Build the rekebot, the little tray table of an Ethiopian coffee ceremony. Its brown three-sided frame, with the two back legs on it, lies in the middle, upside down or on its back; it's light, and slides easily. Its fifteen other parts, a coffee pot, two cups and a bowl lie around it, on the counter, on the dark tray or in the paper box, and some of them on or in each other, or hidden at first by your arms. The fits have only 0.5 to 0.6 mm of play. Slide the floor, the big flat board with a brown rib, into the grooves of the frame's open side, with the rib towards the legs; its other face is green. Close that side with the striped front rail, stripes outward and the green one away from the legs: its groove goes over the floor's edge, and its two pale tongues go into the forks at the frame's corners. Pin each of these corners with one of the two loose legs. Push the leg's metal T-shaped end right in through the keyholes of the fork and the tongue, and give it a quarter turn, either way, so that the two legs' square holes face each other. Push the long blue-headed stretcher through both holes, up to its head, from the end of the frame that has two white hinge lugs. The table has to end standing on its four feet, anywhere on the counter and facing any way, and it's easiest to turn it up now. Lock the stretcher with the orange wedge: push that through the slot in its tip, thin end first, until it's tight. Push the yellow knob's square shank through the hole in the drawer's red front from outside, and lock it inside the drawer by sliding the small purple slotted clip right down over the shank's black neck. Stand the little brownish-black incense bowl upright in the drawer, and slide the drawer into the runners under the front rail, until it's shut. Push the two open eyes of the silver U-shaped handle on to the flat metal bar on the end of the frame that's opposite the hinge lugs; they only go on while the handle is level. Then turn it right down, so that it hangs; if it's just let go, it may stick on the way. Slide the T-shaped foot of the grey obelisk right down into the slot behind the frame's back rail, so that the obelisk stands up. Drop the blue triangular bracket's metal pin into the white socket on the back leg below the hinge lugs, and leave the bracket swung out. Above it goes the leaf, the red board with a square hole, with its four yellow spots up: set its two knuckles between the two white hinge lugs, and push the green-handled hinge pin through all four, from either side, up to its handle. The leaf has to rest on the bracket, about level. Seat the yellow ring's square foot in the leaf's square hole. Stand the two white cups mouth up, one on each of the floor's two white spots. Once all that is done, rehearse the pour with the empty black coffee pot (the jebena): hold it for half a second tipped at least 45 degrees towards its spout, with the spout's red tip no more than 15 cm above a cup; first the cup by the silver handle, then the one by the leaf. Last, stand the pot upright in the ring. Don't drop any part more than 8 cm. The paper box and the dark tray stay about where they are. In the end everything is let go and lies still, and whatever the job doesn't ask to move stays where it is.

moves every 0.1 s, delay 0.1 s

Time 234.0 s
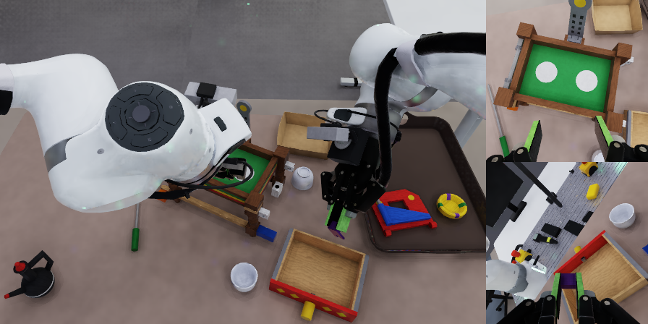C551 R541649337465552422444556561022e590562289 L484634360511587547598497482069e382549263

R497507492501495509490 L477499513498498500500
R496510489501494510490 L467495521497497500500
R497507494501497506490 L480496511
R498505494501497506490 L483499509499499501500
R497506492501495509490 L478502514499498501500
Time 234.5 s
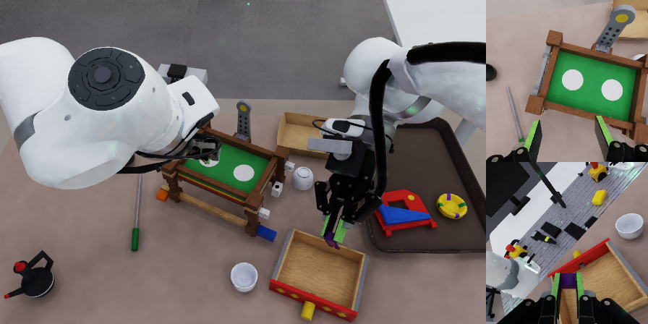C551 R539652334465548420431545557022e590562290 L473633367509589545599497485069e377549262

R496510489501494510490 L467501522498497501500
R497507494501497507490 L480499513
R498506495501497507490 L484502510499499500500
R497506492501496509490 L479506513498498500500
R496509489500495510490 L468509520498497500500
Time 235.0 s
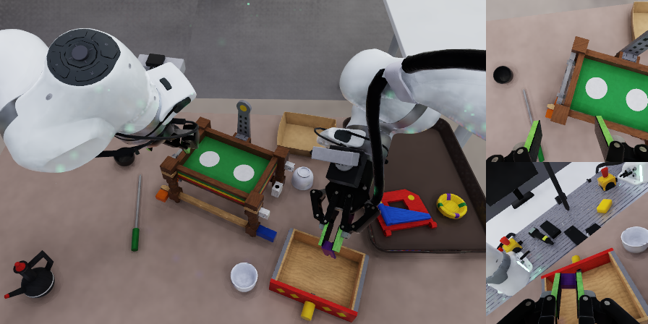C551 R538656330465545418421533552022e590563291 L461634374507590543599498489069e376549263

R497507494501497507490 L482505513
R497506495501497507490 L486508510499499500500
R496507491501496509490 L481513514498498501500
R496510488501495511490 L471516520498498501500
R498508494501497507490 L484509513
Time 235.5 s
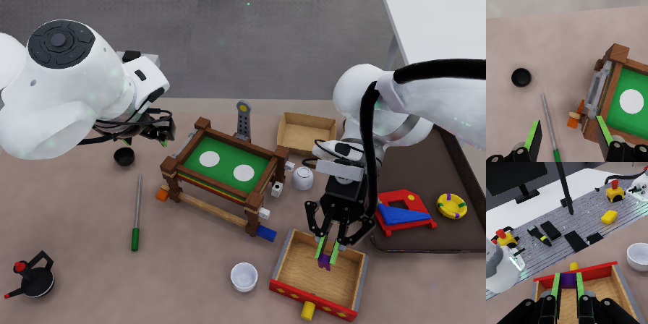C551 R536659325465540415413519545022e591564292 L448639383504592540600498494069e377550265

R497507493501498506490 L487511509499499500500
R496511490501496509490 L482517513499498500500
R495516486501496511490 L474523518499498500500
R497511493500498507490 L485514511
R498509495501499503490 L489514508499499500500
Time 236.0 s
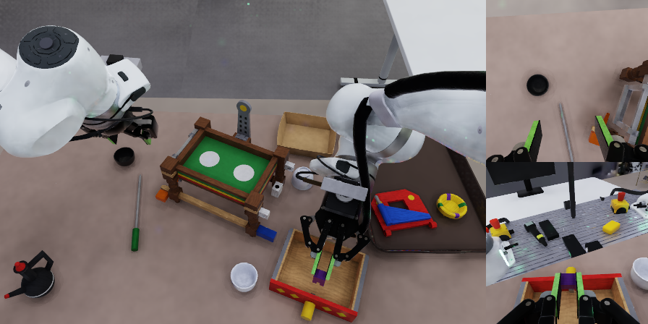C551 R534665321465536414408504539022e591565295 L438647390503592538600499496069e380550268

R497510494501499502490 L485518512499498501500
R496515491501499503490 L477527517498498501500
R498511494 L488516512
R500504499 L491515509
L489517509500499500500
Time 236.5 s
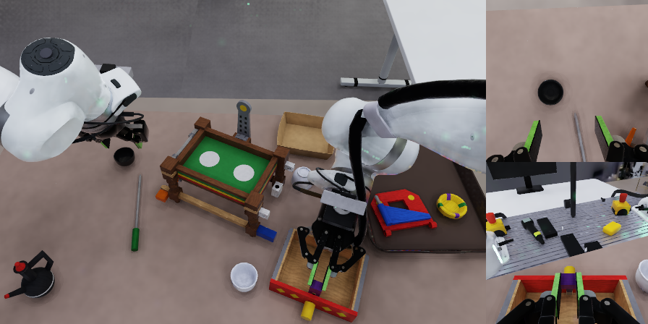C551 R533669318465535413407499538022e591566296 L431656395501593536600500499069e386551273

Re506501501 L485523511
Re507501501 L490517509500499500500
L496507505
L496506504
R498501499 L497508504
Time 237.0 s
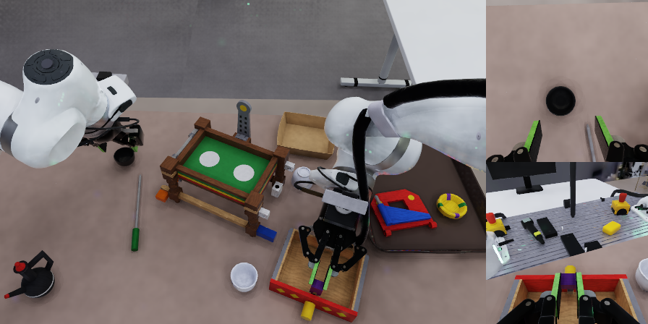C551 R533669318465535413407499538022e593566296 L426664399500594535600500500069e392552277

L496511505
L497509504
L497506503500499500500
L497505503
Re506502502 L498506504
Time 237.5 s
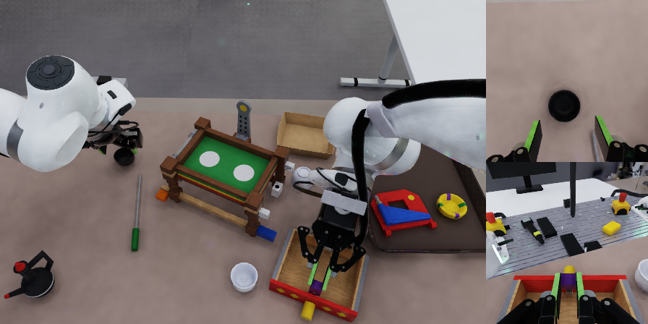C551 R533669318464536414407499538022e593566296 L424668401500594535600500501069e394553279

Re507502503 L498506504
L498504502
hold
hold
hold
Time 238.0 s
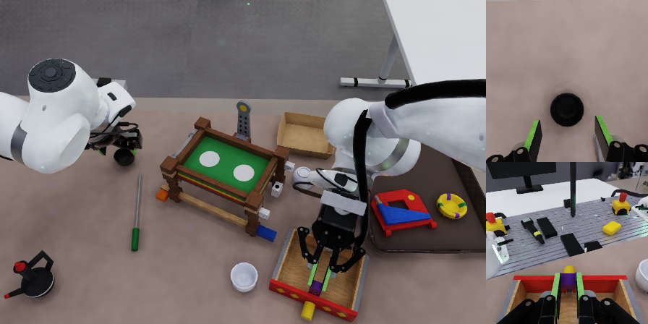C551 R533670318465535413407499538022e595567297 L423670402499594535600500501069e396554280

R501499501
hold
hold
hold
hold
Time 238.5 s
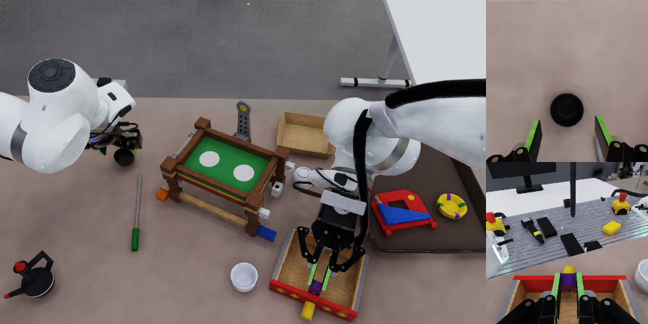C551 R533669318465536414407499538022e595567297 L423670402499594535600500501069e396554280

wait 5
R500502499
R499503498499500500490
R499504497
R498505498499499500490
R498506499
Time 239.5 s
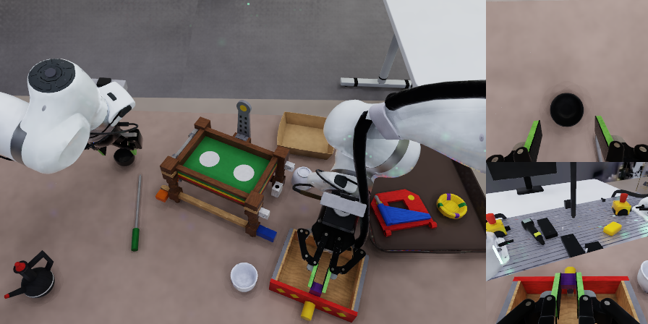C551 R533670317465535413407500537022e595567297 L423670402499594535600500501069e396554280

R498507500
R499508501e507506507
R500507501e508506506
R499505501
R499502501
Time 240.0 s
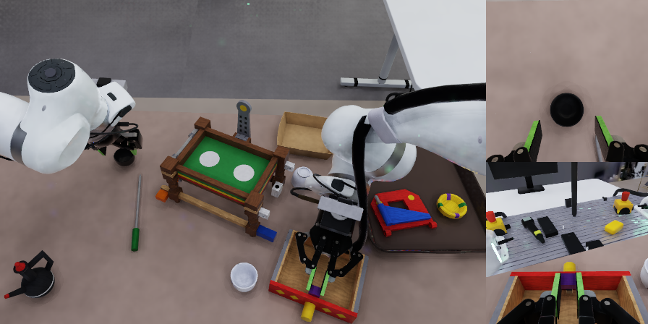C551 R532673317465534413407500537022e597569299 L423670402499594535600500501069e396554280

hold
hold
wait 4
R500504500
R500507500
R500506499
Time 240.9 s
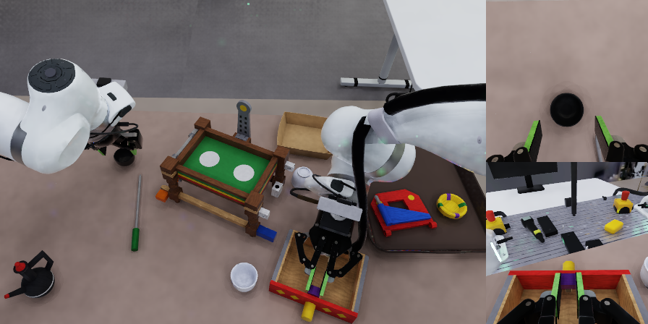C551 R532674317465535413407500537022e597570300 L423670402499594535600500501069e396554280

R501504499
R501504499
R501504499e505504504
R501504499e505504504
R501504499
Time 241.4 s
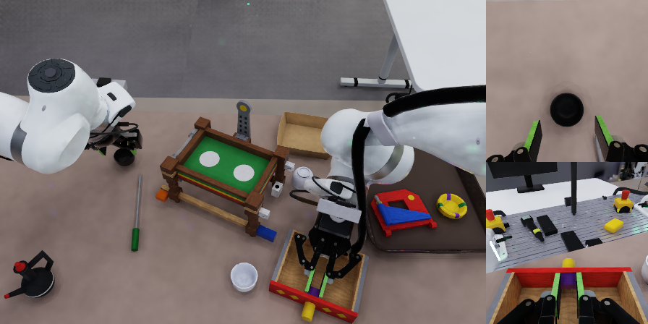C551 R532675317465534413407500537022e598571301 L423670402499594535600500501069e396554280

R501504499
R501504499
R501504499
R501504499
R501504499
R501504499
R501504499
R501504499
R501504499
R501504499
R501503499
R501502499
R501502500500500499516
R501502500500500499516
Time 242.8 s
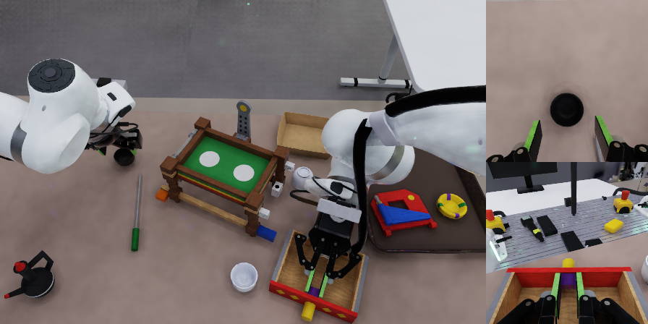C551 R532675317465534413407500537022e599571301 L423670402499594535600500501069e396554280

R501502500500499500516
R499499499499500501509
hold
hold
hold
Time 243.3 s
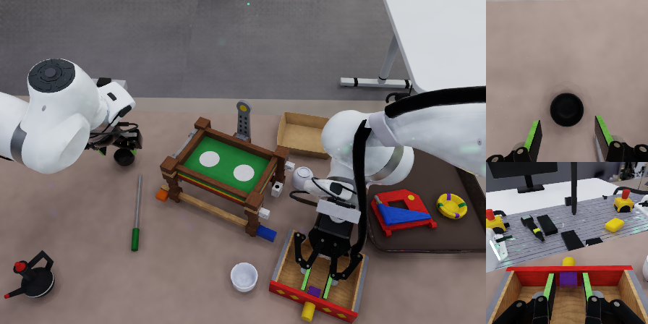C551 R532676317465534412407500537038e599571302 L423670402499594535600500501069e396554280

hold
R503497506 L500507503
R505495511 L500513505499500500500
R505495513 L500516507
R503497509 L502510507
R501500504 L501506505
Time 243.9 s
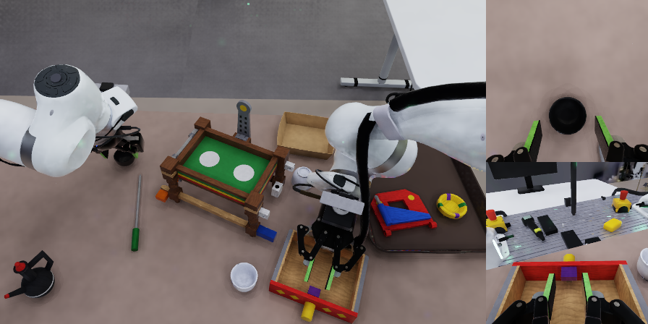C551 R534674321465534413407500537038e600572302 L423675403499594534600500501069e400556283

L500506503
L500508504
L501508504
L500507504
Re506502501 L500505503
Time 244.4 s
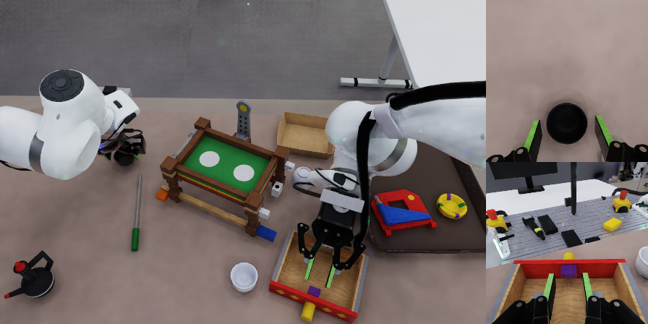C551 R534674321465534412407500537038e600573303 L423678404499594534600500501069e403557285

Re507502501 L500502503500500500460
L501501502500500500460
L500500502500500500460
L500501501500500500460
L500501501500500500460
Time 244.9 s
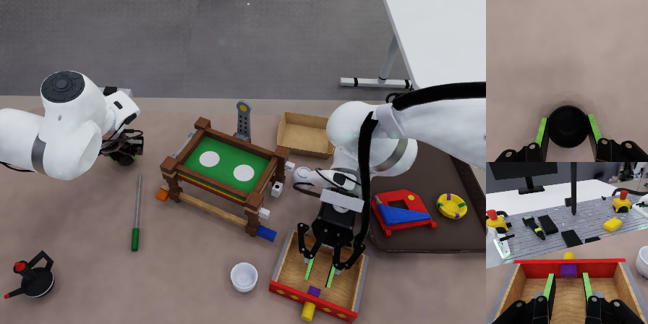C551 R534674321465533412407500537038e602573303 L423679405500594534600500501051e403558286

L501501501500500500460
L501501501500500500460
hold
hold
hold
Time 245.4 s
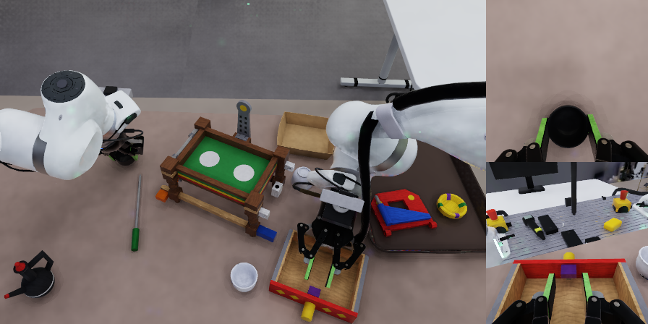C551 R534674321465534412407500537038e601572302 L424679405500594535600500501051e403557285

R508489506503501496500 L504486496
R517479513506502492500 L509471493499501501490
R524469513510503489500 L518454488499502500490
R525469508511504487500 L521449485500502500490
R524473504512505486500 L525452482500502501490
R524472504512505487500 L528455480500502501490
